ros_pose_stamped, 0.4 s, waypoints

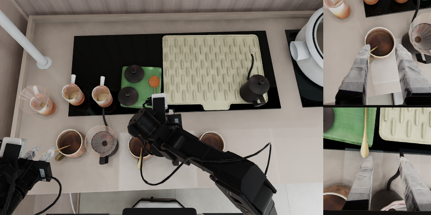R 369 -18 117, 69 -5 -72, 6 -99 12, 34. L 234 300 214, 72 -8 -69, -11 -99 1, 33. Camera 154 -1 853, 30 -1 -95, 0 -100 1
right_pose: {position: {x: 0.3686, y: -0.0182, z: 0.1169}, orientation: {x: 0.926, y: 0.053, z: 0.371, w: 0.046}}
right_gripper: {position: 0.0341}
left_pose: {position: {x: 0.2342, y: 0.3000, z: 0.2138}, orientation: {x: 0.917, y: -0.048, z: 0.395, w: 0.024}}
left_gripper: {position: 0.0333}

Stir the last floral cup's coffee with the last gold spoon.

right_pose: {position: {x: 0.3764, y: 0.0044, z: 0.1015}, orientation: {x: 0.926, y: 0.054, z: 0.370, w: 0.052}}
right_gripper: {position: 0.0348}
left_pose: {position: {x: 0.2387, y: 0.3219, z: 0.2213}, orientation: {x: 0.915, y: -0.037, z: 0.401, w: 0.019}}
left_gripper: {position: 0.0344}
